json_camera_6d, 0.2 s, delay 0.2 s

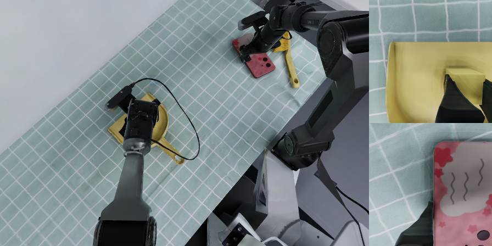R 244 -245 832, -7 13 99, 89 -44 12, 86. L -145 -13 756, -22 5 97, 72 -67 20, 29. Camera 751, 0 -27 -96
{"right": {"position": [0.244, -0.245, 0.832], "rotation": [-0.453, -0.887, 0.086, 0.889, -0.442, 0.122], "gripper": 0.086}, "left": {"position": [-0.145, -0.013, 0.756], "rotation": [-0.664, -0.740, -0.109, 0.715, -0.671, 0.195], "gripper": 0.029}}

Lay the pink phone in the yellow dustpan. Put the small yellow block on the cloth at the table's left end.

{"right": {"position": [0.244, -0.257, 0.794], "rotation": [-0.454, -0.888, 0.079, 0.888, -0.443, 0.125], "gripper": 0.045}, "left": {"position": [-0.146, -0.025, 0.712], "rotation": [-0.665, -0.737, -0.121, 0.713, -0.675, 0.190], "gripper": 0.018}}
